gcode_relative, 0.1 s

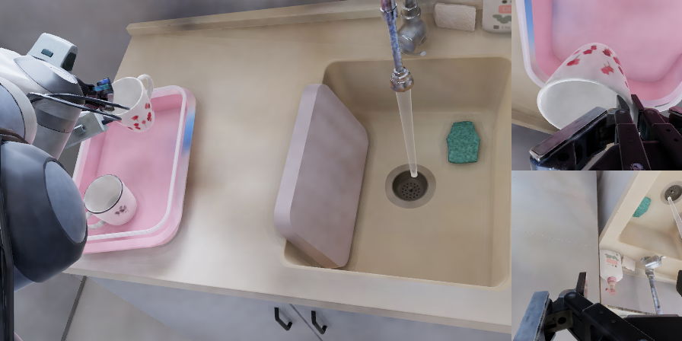R 351 -367 381, 48 0 -88, 0 100 0, 88. L 749 405 131, 44 -12 -89, 0 99 -13, 9. Camera 7 -13 856, 55 17 -81, -16 -94 -31

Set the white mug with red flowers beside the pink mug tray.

T2 G91 G1 X0.1 Y0.1 Z-0.8 A0.0 B0.3 C0.0 S0.5
